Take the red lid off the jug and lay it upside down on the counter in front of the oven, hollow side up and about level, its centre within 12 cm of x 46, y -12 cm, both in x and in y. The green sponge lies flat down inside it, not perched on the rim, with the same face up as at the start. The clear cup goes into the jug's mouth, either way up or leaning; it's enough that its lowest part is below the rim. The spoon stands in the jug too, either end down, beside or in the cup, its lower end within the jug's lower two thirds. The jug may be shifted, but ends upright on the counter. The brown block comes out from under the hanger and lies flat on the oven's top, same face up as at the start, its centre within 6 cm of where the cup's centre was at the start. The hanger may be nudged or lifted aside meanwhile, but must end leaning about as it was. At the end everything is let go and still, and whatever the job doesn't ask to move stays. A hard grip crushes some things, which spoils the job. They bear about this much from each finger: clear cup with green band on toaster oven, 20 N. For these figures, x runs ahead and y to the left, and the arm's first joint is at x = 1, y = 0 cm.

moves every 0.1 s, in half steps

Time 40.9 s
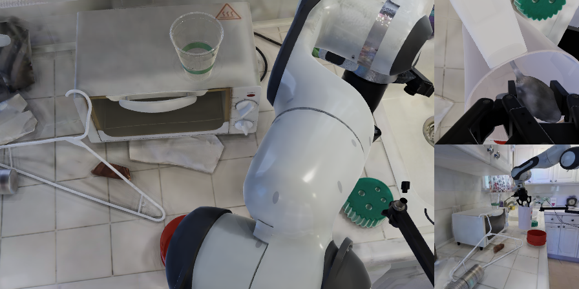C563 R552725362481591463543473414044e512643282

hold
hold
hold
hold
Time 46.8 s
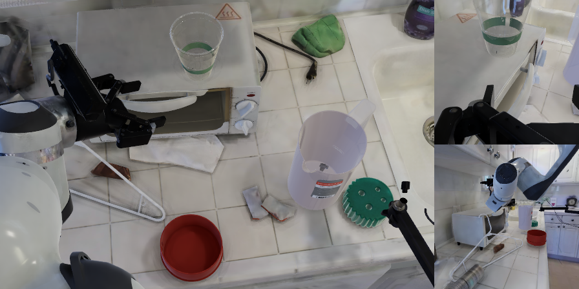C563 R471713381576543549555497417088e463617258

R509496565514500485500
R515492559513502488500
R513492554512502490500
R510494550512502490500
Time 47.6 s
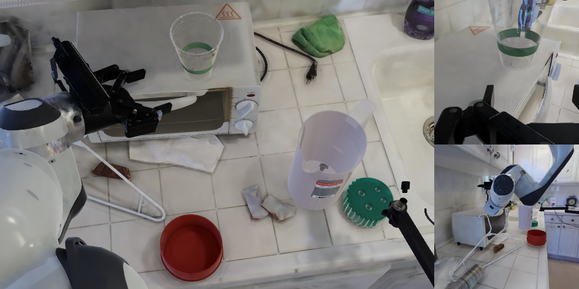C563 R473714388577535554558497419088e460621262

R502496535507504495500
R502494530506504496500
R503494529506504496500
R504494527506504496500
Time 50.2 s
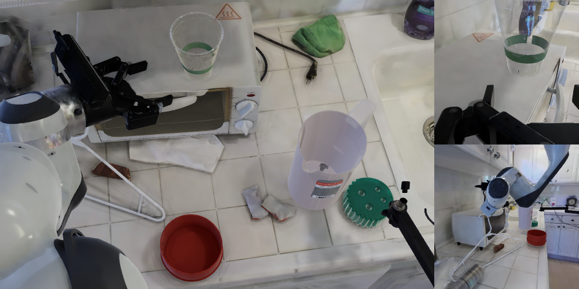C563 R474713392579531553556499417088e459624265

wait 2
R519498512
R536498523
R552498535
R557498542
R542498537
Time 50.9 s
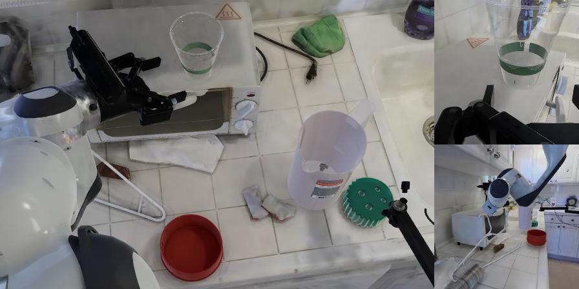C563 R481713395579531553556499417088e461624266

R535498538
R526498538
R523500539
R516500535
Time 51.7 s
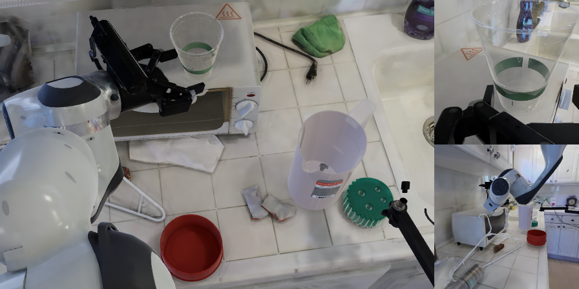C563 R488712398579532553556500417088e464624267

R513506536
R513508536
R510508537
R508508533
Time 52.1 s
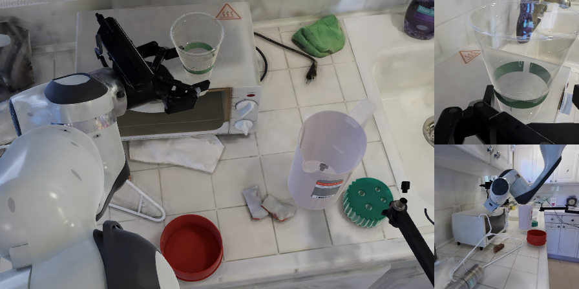C563 R491712400579532553555500417088e465624268

R502508530
R499506529
R497506528
R497506528
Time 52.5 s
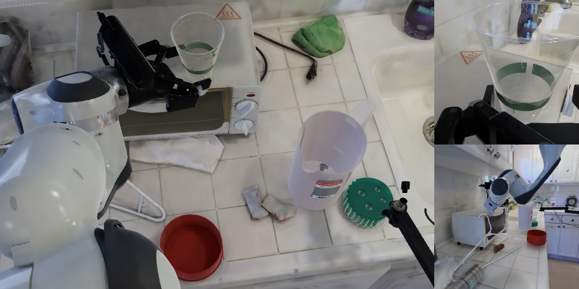C563 R491712401578532553556500417088e465625269

R497506523
R497506514
R496504507
R496500500
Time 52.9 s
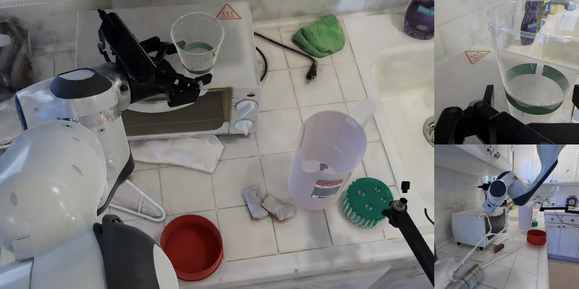C563 R491713404578531554557499418088e464627271

R497498496
R498498495
R501498494
R504500493
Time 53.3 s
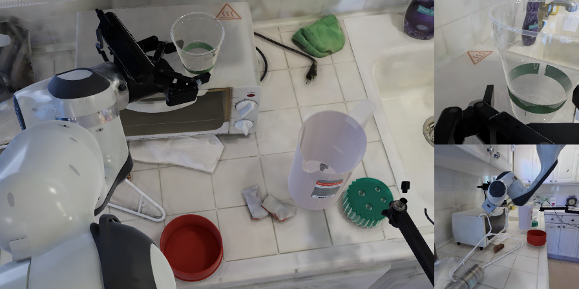C563 R490713404578531554557499418088e463628271

R504500493
R502500492
R501500494
R501498494
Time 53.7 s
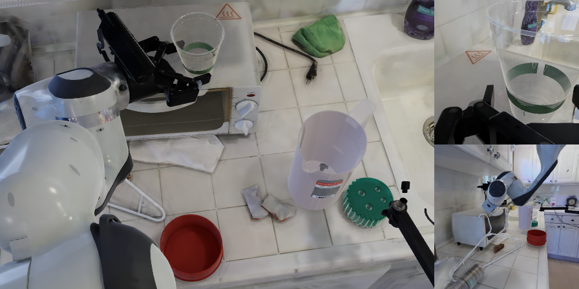C563 R491713404579531554557499418088e463628271

R500498496
R500498496
R500498496
R500498496
R500498496
R500500496
R500500496
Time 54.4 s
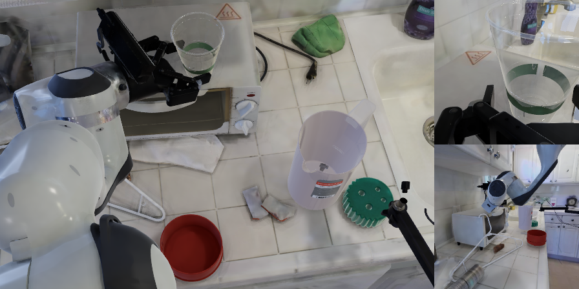C563 R491712404578531554557499418088e464627270

R500502496
R500502496
hold
hold
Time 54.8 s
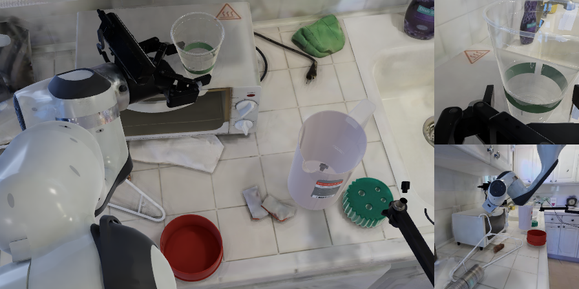C563 R491713403579531553557499418088e464627270

hold
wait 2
R504486502500500500493
R505472503500500500493
R508444502500500500495
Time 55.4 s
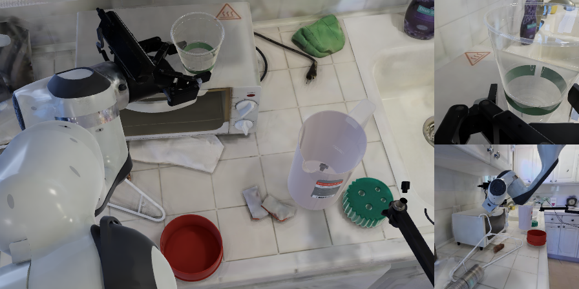C563 R491711403578531554557499418080e464626269

R510420503
R520398497499498497500
R527384491499498493500
R550420476499492479500
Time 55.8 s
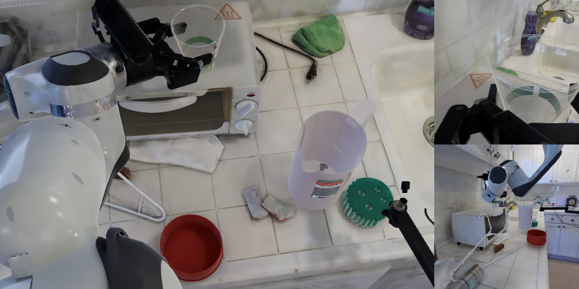C563 R492697404578530555558498418080e467621265

R569462466499486466500
R583506459499480457500
R588532455501478453500
R562530466502482465500
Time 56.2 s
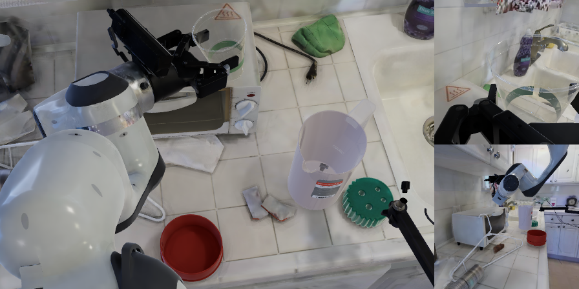C563 R504697398578516560562485423080e470617262

R557520466503482472500
R555508467504480475500
R562500466505480478500
R573496458503480486500
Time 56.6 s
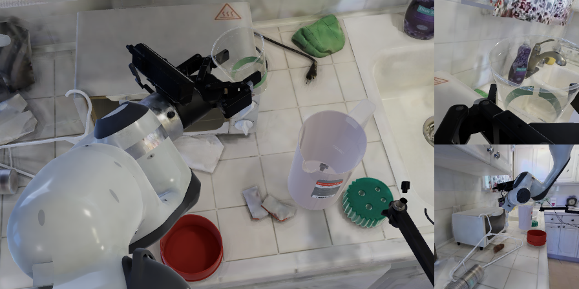C563 R513701393574508566566476429080e471616260

R577490454503482495500
R581486451499482502500
R582480450496482512500
R582474450495484520500
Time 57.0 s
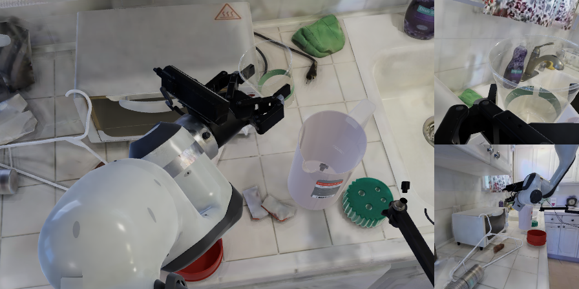C563 R525701386570508571571474434080e477612255

R581468447494484526500
R579462446494486530500
R577458445494486535500
R571460449494488533500
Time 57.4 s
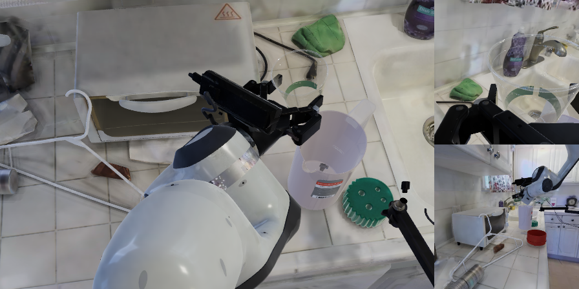C563 R537697379563522574577482439080e487606245

R573462449494490535500
R575468450492490534500
R566474459492492529500
R563502465490492529500
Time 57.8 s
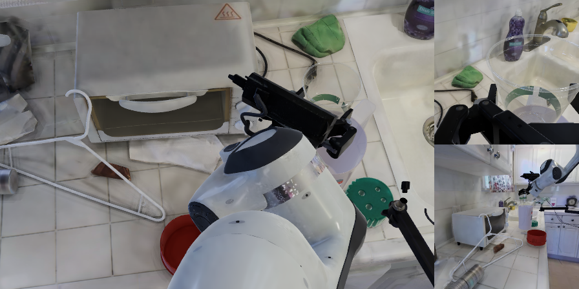C563 R547694370556536575582493443080e494603235

R561530473488494528500
R547532488492496521500
R537554503492498512500
R523568516493500505500
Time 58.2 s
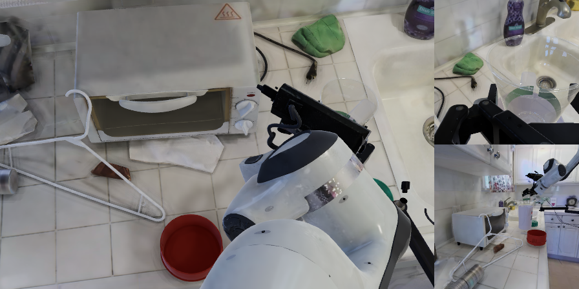C563 R551698365550545574583499445080e495603235

R516580522492498503500
R517564524495500502500
R519556525495500502500
R521544524
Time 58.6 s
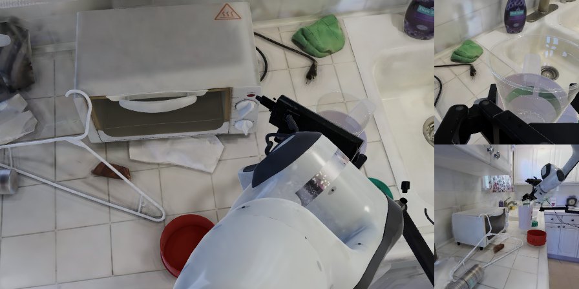C563 R551708365548549573583499445080e493604242

R522538523
R523532521498500499500
R523524521
R523518521
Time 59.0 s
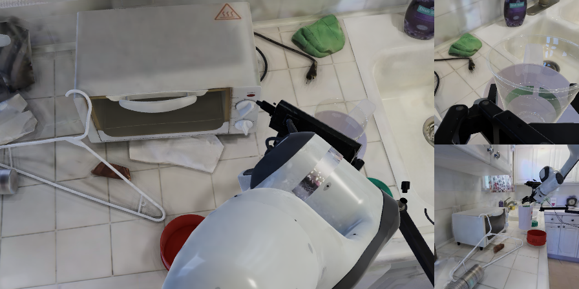C563 R551713365548550572583499445080e493606245

R522518523499498497500e510514530
R520518522e511514530
R523520521
R524518519499500497500
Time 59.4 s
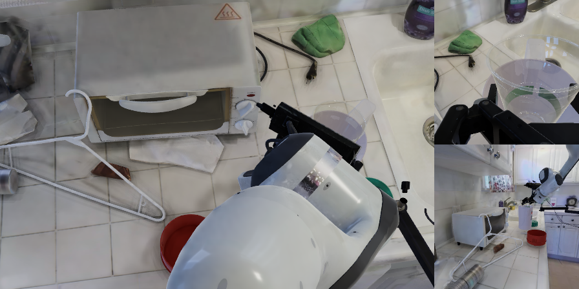C563 R551716365548551572583499445080e494606247

R522514518
R521510520
R521506520
R521504520
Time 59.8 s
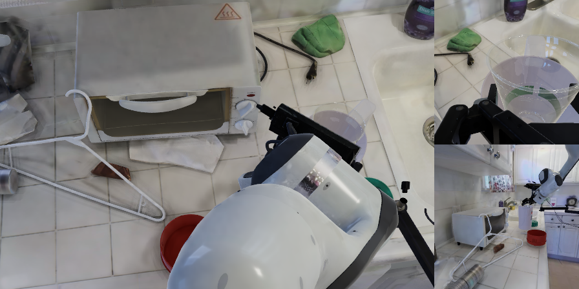C563 R551717365548552571584499445080e494607248

R521502520
R521502520
R518504518
R512506513
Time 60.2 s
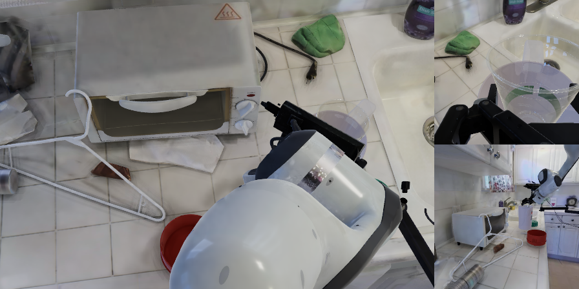C563 R553717367548551571583499445080e494608249

R504504509
R500502504
hold
R497496496
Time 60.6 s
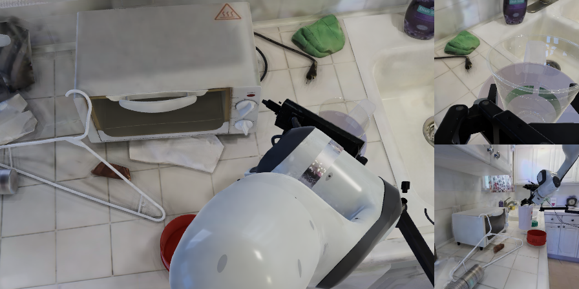C563 R554718368548551572583498445080e494608251

R498496495
R498496495
R498496495
R498496495
R498496495
R498496495
R498496495
R498496495
R498498495
R498500495
R498502495
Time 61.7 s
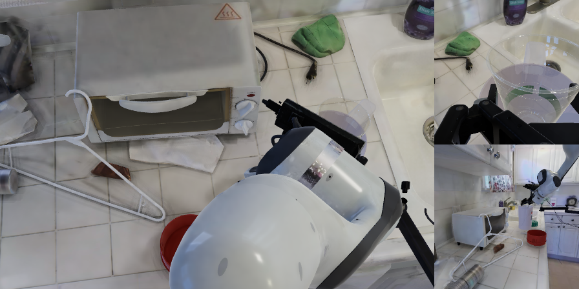C563 R553717368548551572583499445080e494608250

R500502496
hold
hold
hold
hold
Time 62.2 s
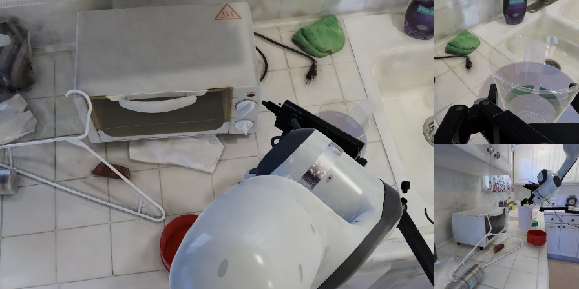C563 R553717367548551572583499445080e494608250

R502498501500500500507
R502498501500500500507
R502498501500500500505
hold
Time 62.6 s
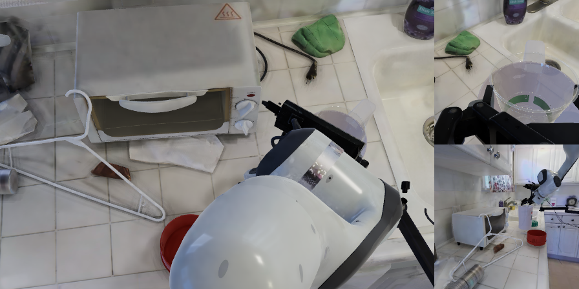C563 R553717367548551572584499445088e494608250

hold
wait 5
R490502488490500506500
R481502475483500512500
R474498462478500513500
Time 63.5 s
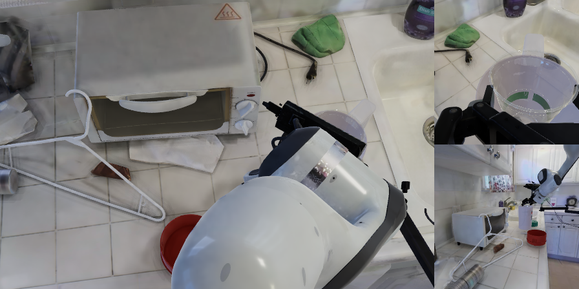C563 R552718365546556569584499445088e494608249

R470492458477500515500
R465490458482500513500
R464492464487500509500
R468498466490500506500
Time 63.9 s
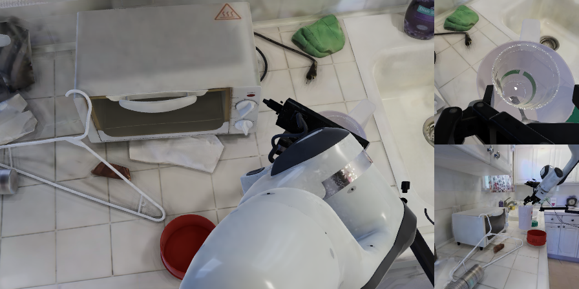C563 R549716359542565563584499445088e495606245

R472502475494500504500
R476504477
R480502478
R481500479
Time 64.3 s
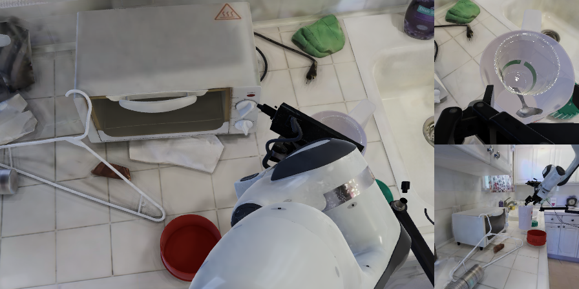C563 R546717356541567562584499446088e495605242

R483498480
R485496481499502502500
R487496482
R491496487
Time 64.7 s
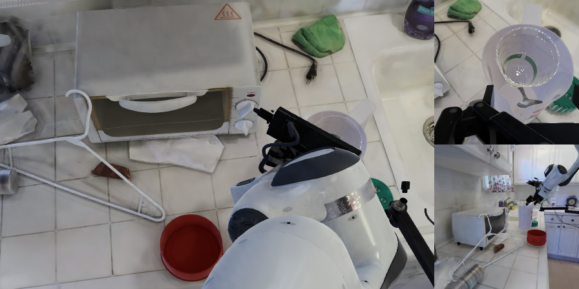C563 R544716353540568562584499446088e495604239

R494498490
R496500495
R496500498
hold
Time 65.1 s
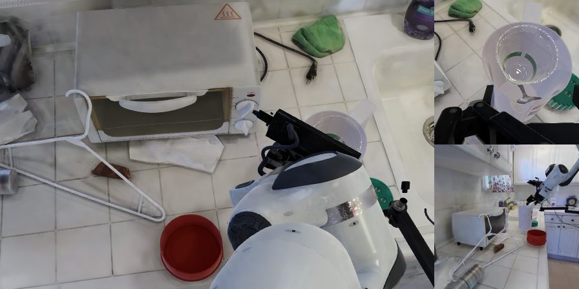C563 R544716352539568562585500447088e496603237

hold
hold
hold
hold
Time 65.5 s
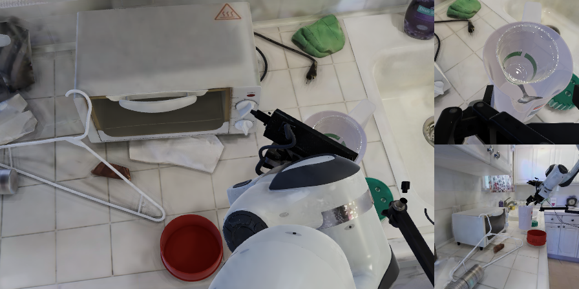C563 R544716352541568561584499446088e496603237

hold
hold
hold
hold
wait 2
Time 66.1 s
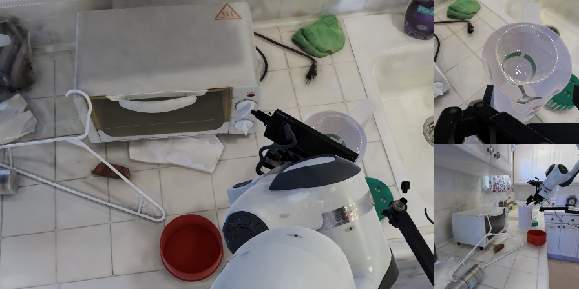C563 R544716352541567562584499445088e496603236

R480516486503500495483
R459532470507502490483
R458530472507502490486
R453546478512500490500
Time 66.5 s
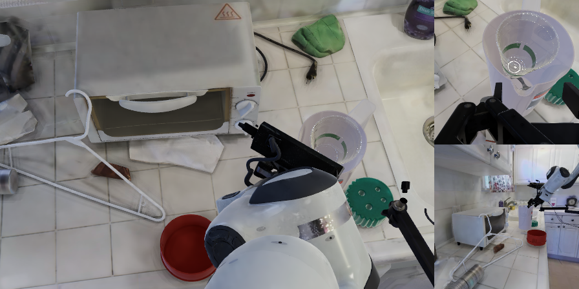C563 R540720349545565561583495444070e495603235

R458556490518500487500
R471552496517500488500
R479568496515500492500
R493582496513500496500
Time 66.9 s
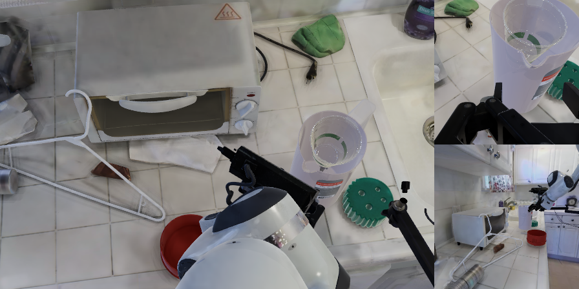C563 R536728346549557565582494443070e493603237

R504582497513498497500
R513592496512498499500
R518600496511496501500
R517590497510496503500
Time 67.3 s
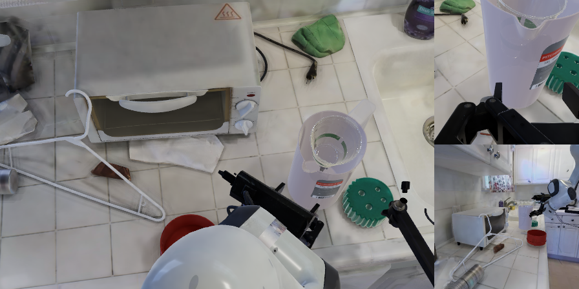C563 R538738344551552569582495443070e489606246

R516590499506498505500
R516586504506498505500
R512568508504498506500
R509564513504496506500
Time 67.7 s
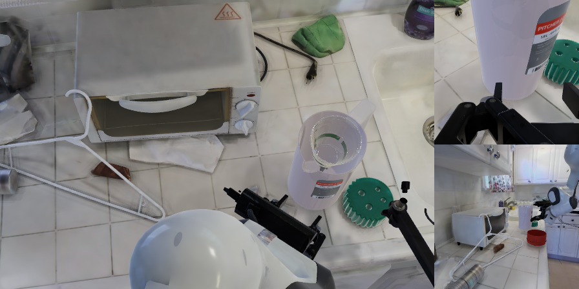C563 R541747342552550570582495443070e486610255

R506558519501496507500
R506554523501496507500e506536555
R505552525501496507500e509536552
R506548523501498507500
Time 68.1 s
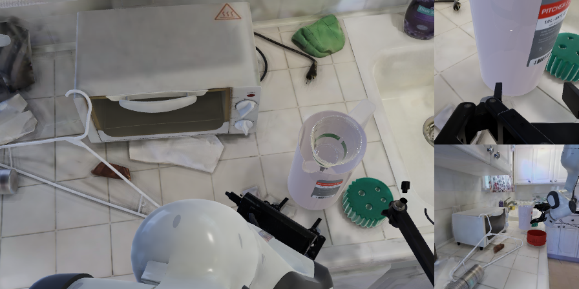C563 R542752343551550570582495443070e486614260

R505546521503498508500
R503544521503496508500
R501544521503496508500
R499544520501496507500
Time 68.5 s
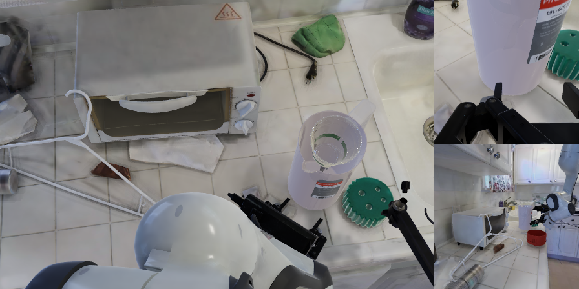C563 R543755344552549570582496443070e486616263

R500540518501496507500
R498534517501496507500
R497528514500498509500
R497526514500498509500
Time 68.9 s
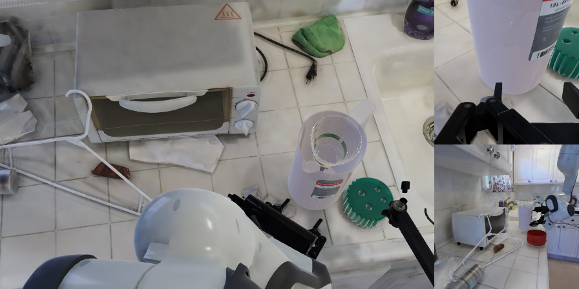C563 R543757344552549571582495443070e486617265

R495524513500498509500
R496524512500498509500
R497522510500498509500
R499518506499498506500
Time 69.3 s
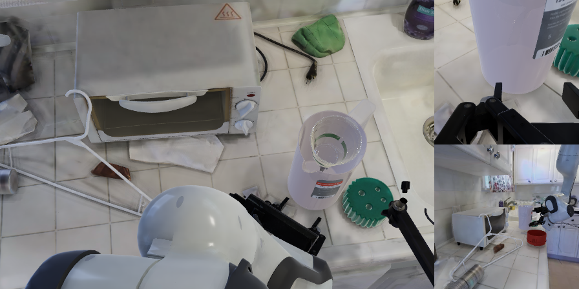C563 R543758346550549571583498444070e486618266

R499512502
R497506501
hold
R498496499
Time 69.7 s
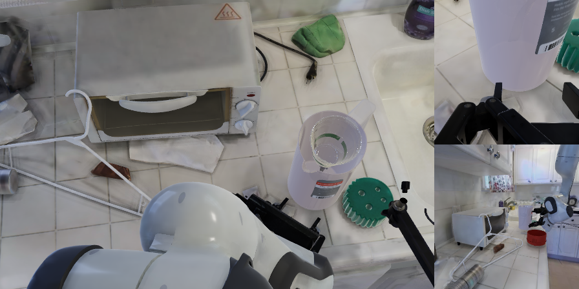C563 R543760346549551571583499444070e486619267

R498494499
R501494498
R501494498
R501494498
R501494498
R501494498
R501494498
R501494498
R501494498
R500496496
R500498496
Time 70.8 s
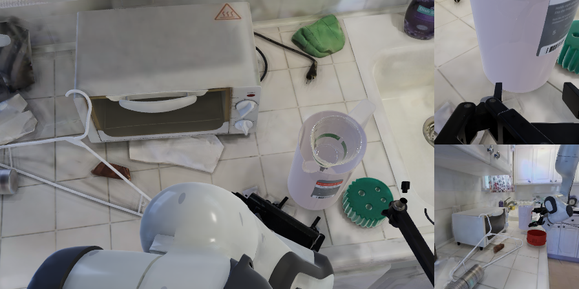C563 R542760346548551571583499444070e486619267

R500500496
R500500496
hold
hold
hold
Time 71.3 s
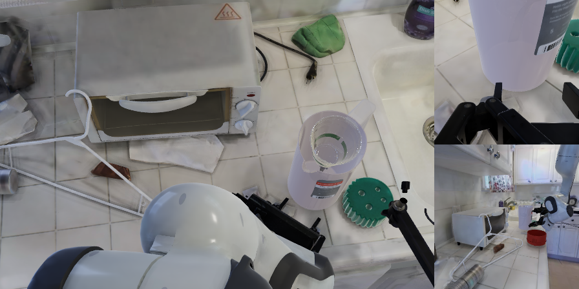C563 R543760346549551571583499444070e486619267

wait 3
R503500515
R506500528
R510500539
R511502544
R516508548
